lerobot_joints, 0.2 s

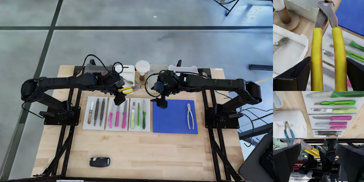R joints -12 85 66 -28 -6 -8, 77 -56 202, 5 68 -73, -100 7 -1, 68. L joints 16 78 59 -33 -2 -8, 103 108 184, 20 -57 -80, -92 -39 5, 44. Camera -290 25 1024, 43 1 -90, 2 -100 0
{"right_j1.pos": -11.6, "right_j2.pos": 84.6, "right_j3.pos": 65.9, "right_j4.pos": -28.2, "right_j5.pos": -6.1, "right_j6.pos": -7.5, "right_grip.pos": 86, "left_j1.pos": 16.3, "left_j2.pos": 78.1, "left_j3.pos": 59.5, "left_j4.pos": -33.3, "left_j5.pos": -2.4, "left_j6.pos": -8.1, "left_grip.pos": 56}

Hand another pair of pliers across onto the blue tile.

{"right_j1.pos": -14.0, "right_j2.pos": 89.5, "right_j3.pos": 72.8, "right_j4.pos": -31.3, "right_j5.pos": -11.7, "right_j6.pos": -14.1, "right_grip.pos": 86, "left_j1.pos": 14.2, "left_j2.pos": 80.2, "left_j3.pos": 60.5, "left_j4.pos": -30.0, "left_j5.pos": -1.6, "left_j6.pos": -4.9, "left_grip.pos": 0}
